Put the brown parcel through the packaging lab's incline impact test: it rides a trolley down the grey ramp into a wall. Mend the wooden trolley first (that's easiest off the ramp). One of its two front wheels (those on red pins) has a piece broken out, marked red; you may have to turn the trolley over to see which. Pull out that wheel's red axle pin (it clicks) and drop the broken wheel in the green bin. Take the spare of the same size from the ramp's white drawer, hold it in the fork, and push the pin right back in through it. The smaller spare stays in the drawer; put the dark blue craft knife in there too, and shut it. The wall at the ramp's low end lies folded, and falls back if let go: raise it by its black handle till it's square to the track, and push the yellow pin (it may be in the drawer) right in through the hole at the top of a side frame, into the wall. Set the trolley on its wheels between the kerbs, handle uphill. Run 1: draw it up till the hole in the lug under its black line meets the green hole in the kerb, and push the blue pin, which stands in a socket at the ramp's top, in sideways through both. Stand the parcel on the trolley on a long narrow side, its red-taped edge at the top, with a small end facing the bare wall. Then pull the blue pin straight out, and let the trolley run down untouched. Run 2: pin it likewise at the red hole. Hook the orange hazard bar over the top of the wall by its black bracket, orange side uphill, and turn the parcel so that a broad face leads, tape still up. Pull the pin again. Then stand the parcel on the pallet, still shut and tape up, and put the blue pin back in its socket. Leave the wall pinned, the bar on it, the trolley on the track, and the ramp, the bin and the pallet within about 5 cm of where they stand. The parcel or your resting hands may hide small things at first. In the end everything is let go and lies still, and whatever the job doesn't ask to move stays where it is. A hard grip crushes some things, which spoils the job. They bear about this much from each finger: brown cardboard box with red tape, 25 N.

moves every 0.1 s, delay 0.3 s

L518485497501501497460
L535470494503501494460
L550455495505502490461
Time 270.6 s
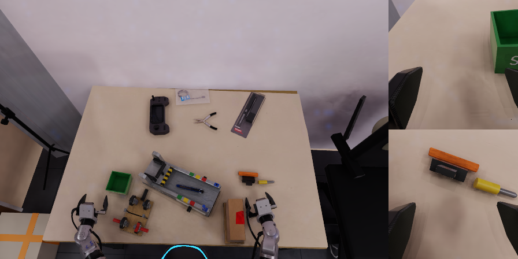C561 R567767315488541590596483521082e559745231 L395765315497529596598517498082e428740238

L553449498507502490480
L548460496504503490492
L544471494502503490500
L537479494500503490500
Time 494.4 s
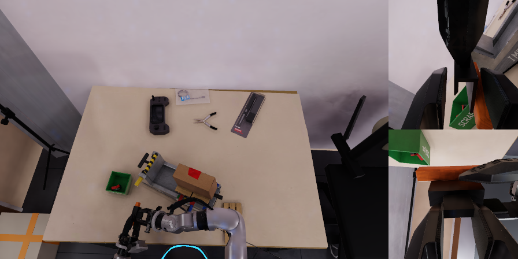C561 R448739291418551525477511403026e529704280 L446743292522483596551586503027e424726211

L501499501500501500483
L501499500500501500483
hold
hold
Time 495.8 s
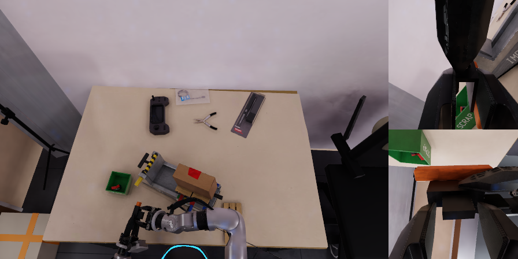C561 R448739291418551526477511403042e529704280 L446743292523484596552585502018e424726211

R514492496 L469504498500487497490
R513493496 L471504498500488497490
R511493494 L468505497500488497490
R512492494 L464505496500486497490
R514492496 L462506495499485496490
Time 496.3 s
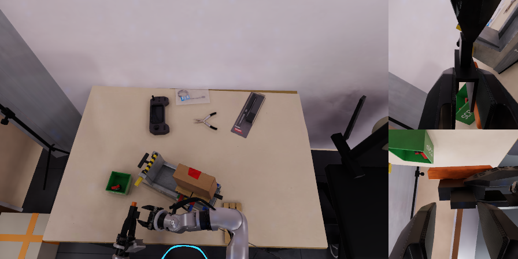C561 R451737291418550527476512404042e532703280 L441743292515483597553585506018e425726210

R508495497 L461505495499484496490
R503499498 L458505496499484496490
L462505496499485496490
L463504500500486495490
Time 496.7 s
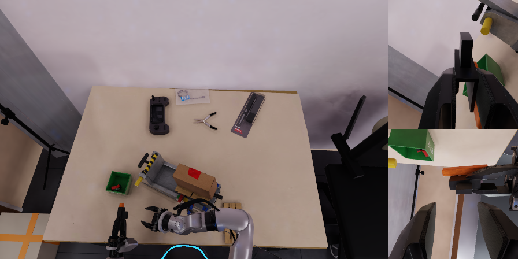C561 R454735290418550526476512404042e536701280 L430745291500483599554583514018e425726209

L463501503501486493490
L465499508501489491490
L470498512501491490490
L480494519502496489490
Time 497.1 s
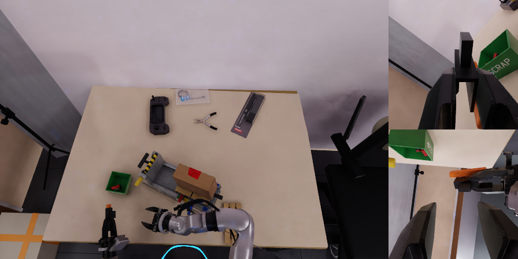C561 R455734289418550526477512403042e536701280 L417746291483484597555580523018e426727210

L486491524502500488490
L495487529503504486490
L502485533504507485490e496509520
L503489524503506489490e499508514
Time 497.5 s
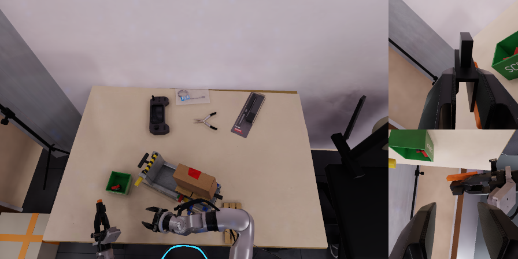C561 R455735289418551526476511403042e536701280 L409745296473485595563572529018e425729214

L505488523503507490490
L509486525503508489490
L510485525504508490490
L514486524502509490490
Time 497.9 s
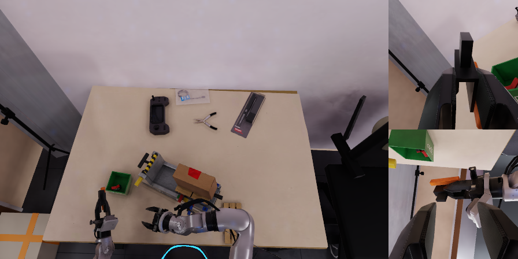C561 R455734289418551526476511403042e536701280 L411741307479485597575561526018e423731220

L518485524502510489490
L517485522502509490490
L521483520502510490490
L524481520501511490490
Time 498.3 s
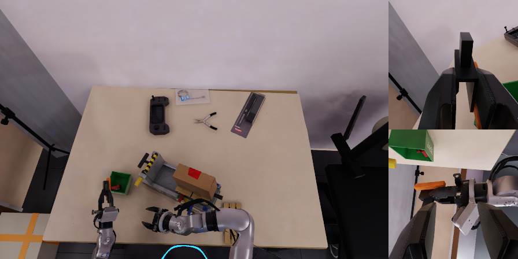C561 R455734289418551526476511403042e536701280 L415736315487483598584550520018e423733226

L525480519501511490490
L527480517501511490490
L529479515500511490490
L531478515500511491490
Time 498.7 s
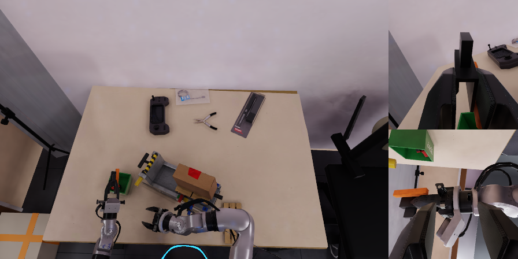C561 R455734289418551526476511403042e536701280 L423730322496483598592539510018e422733232

L532477513500511492490
L534477512500512492490
L536476511499512491490
L524483507499508494490
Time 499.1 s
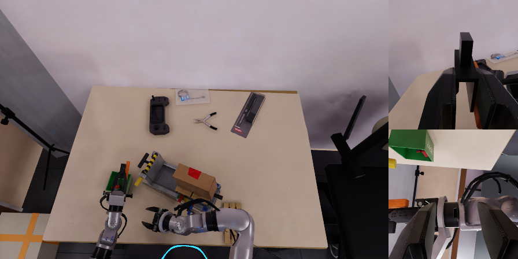C561 R455734289418551526476511403042e536701280 L434723328507483598596528498018e422732237

L524484507499508494490
L527481508499509493490
L534475510500511492490
L533486511496512491490
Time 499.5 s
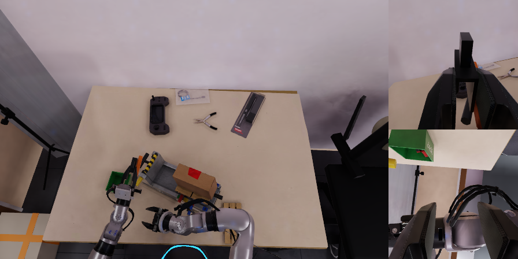C561 R455734289418551526476511403042e536701280 L444717331517483597597519486018e422731243

L531496513494513490490
L521516514490512491490
L510529513488510493490
L503529510490507495490
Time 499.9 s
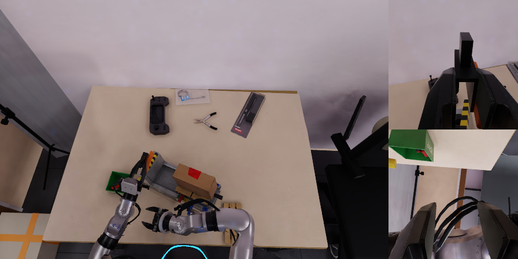C561 R455734289418551526476511403042e536701280 L456711334528483595596509474018e423730250

L500522508493505496490
L500516506495504497490
L499512505496503498490
L499509505497503498490
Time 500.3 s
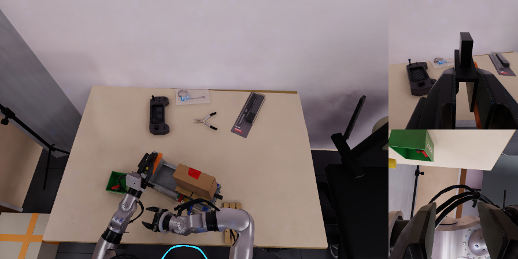C561 R455734289418551526476511403042e536701280 L460721337537494593593497463018e426732253

L499506505498503498490
L499504504499502498490
L500501504500502498490
L501500503500502498490
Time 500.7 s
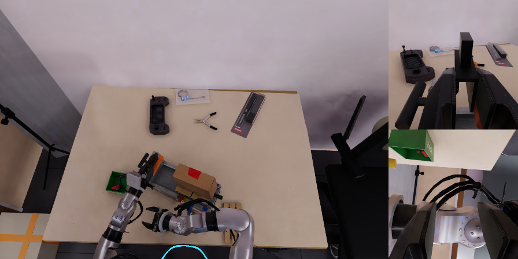C561 R455734289418551526476511403042e536701280 L459728339540501592592493460018e427733253

L500501504
L500500503500502498490
L501498503
L501498502
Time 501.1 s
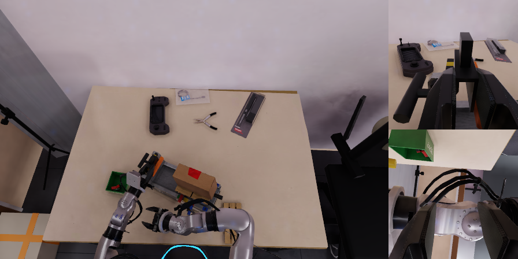C561 R455734289418551526476511403042e536701280 L459732339541503591591491459018e427734253

L501498502
L501498502
L501498502
L501498502
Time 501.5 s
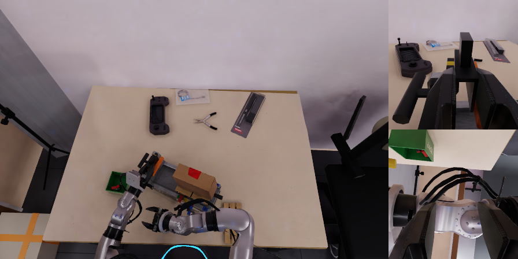C561 R455734289418551526476511403042e536701280 L459732340542503591590490458018e427734253

L501498501
L501498501
L501498500
hold
hold
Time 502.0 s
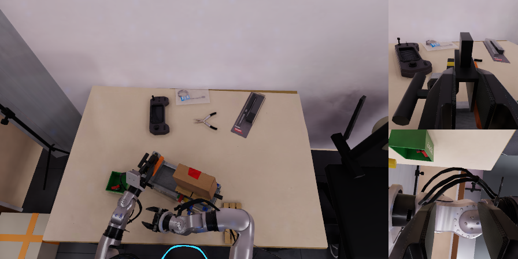C561 R455734289418551526476511403042e536701280 L459732340543503590590489458018e428734254

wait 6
L497499502
L494499503
L491499505501499500490
L492499504
L492500504
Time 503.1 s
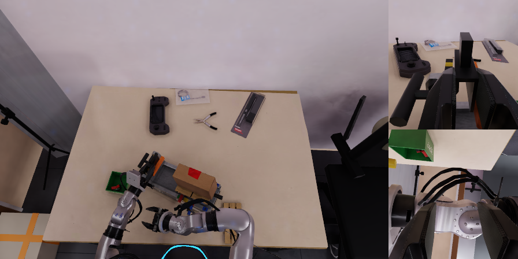C561 R455734289418551526476511403042e536701280 L459732340543503590590489457018e428734254

L492501504
L493501504
L496502502
L498504501
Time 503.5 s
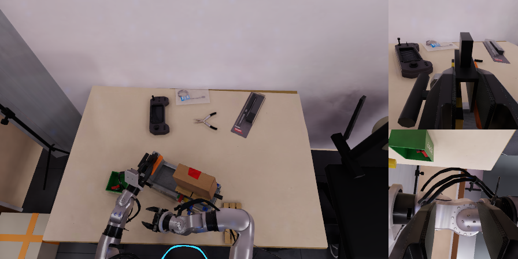C561 R455734289418551526476511403042e536701280 L457732341543503590590488457018e428733255

L499504501
L499507500
L500509500
L500509500
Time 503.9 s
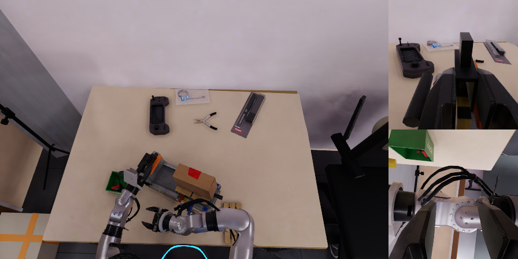C561 R455734289418551526476511403042e536701280 L456733342543502590590488457018e428734255

L499509500
L500510499
L500510499
L500506499
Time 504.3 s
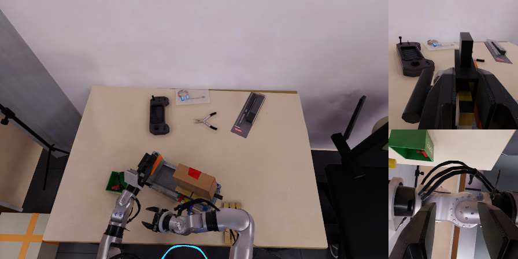C561 R455734289418551526476511403042e536701280 L456735342543501590590488458018e429735255

L500504500
L500503500
L500502500
hold
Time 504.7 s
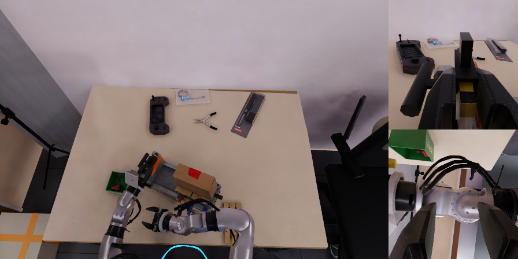C561 R455735289418551526476511403042e536701280 L456737342543501590590488458018e429736254

hold
hold
hold
hold
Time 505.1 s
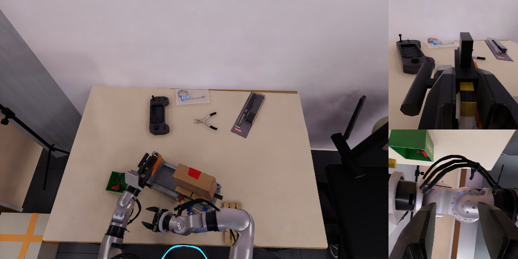C561 R455735289418551526476511403042e536701280 L456737342543502590590489458018e429736254

hold
R502490500494503504536 L500501500500500501517
R505479501488507508536 L500501500500500501517
R506471501483510512523 L499501500500500500514
R505469499482510513505
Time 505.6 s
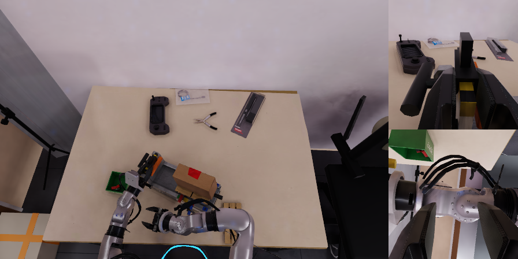C561 R455734289418551526476511404048e537700280 L457737342543502590590489458019e429736254

R504469499482510513500
R505468500482510514500
R505469500481510514500 L496500492
R506469501481511514500 L492500484
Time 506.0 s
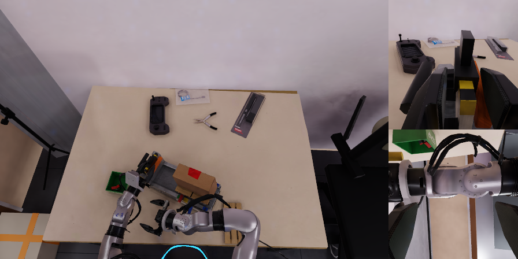C561 R458726291415545528465492407078e541700279 L457738342543502590590490458033e429736254

R505469501481511513500 L490499478
R506469501481511513500 L491499477
R506469501481510513500 L495495486
R507470502481510514500 L498492494
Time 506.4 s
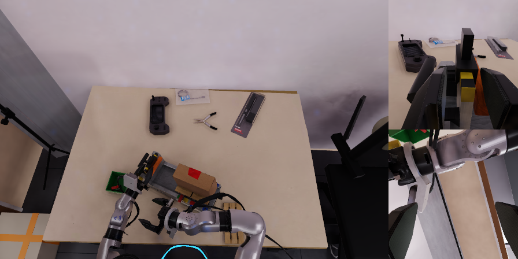C561 R460715292413537531456468416078e545699277 L454738338543502590590490458033e428736251

R508473503481510513500 L499493500
R509475504481511513500 L499496500
R511478504480510512500 L499497500
R512480504480510513500 L499497500
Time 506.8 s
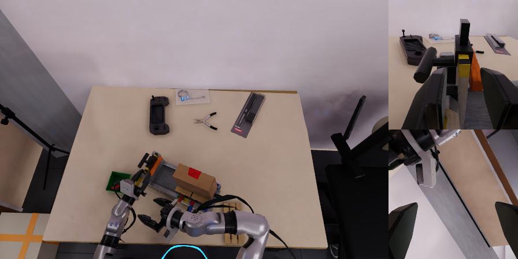C561 R463706292411531534454445430078e548699276 L453739334543503590590490458033e425735246

R513484505480509512500e507511498 L499497500
R514486505480509512500
R515488506480508512500
R516490505480508511500
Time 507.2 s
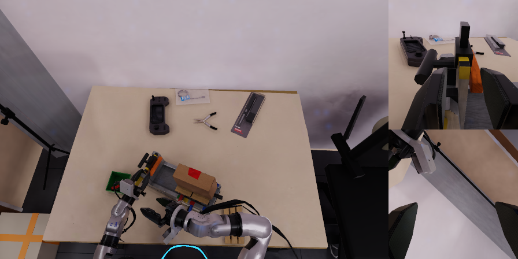C561 R467699293412526539456425450078e551700275 L452738334543502590590490458033e425735246

R518495506479508511500
R519498506479507511500
R520501507479507511500
R521501507479506511500
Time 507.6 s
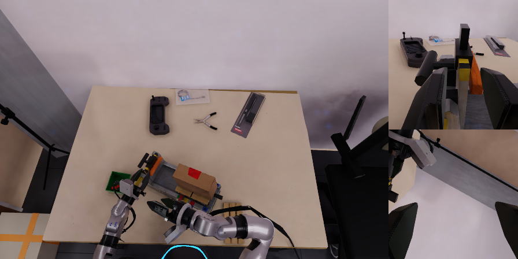C561 R472696295412523543464411473078e553704274 L452737334543502590590490458033e425735246

R521502506479506511500
R521502506479506511500
R520502506479506511500
R521503506479506511500
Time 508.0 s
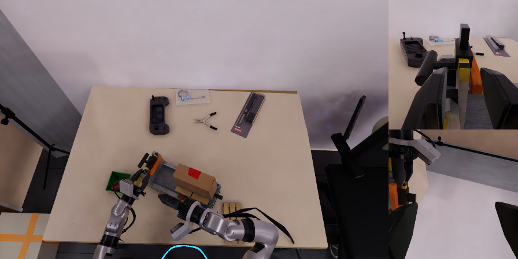C561 R480697297413522545475403499078e558708271 L452737334543502590590490458033e425735246

R521503506479506511500
R521503506479506510500
R521503506479505510500
R521504507479505510500
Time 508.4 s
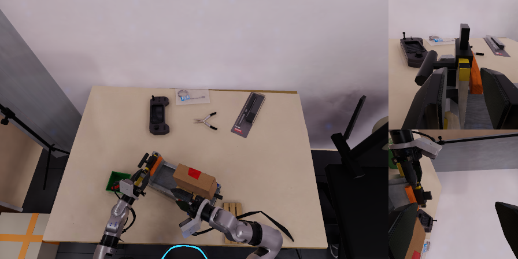C561 R487698299414522546489404525078e561713267 L452737334543502590590490458033e425735246

R521505507479506511500
R522504508479507510500
R522505507479506510500
R522505507478506510500
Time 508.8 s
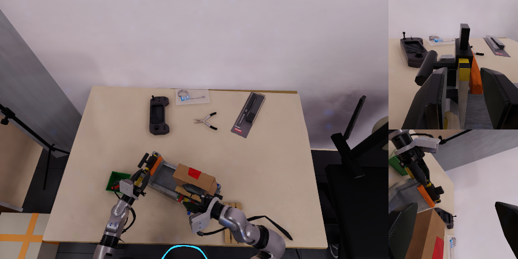C561 R494700301414522547503412547078e564716264 L452737334543502590590490458033e425735246

R522506507478506511500
R522505507478506510500
R522506508478506510500
R522506507478506510500
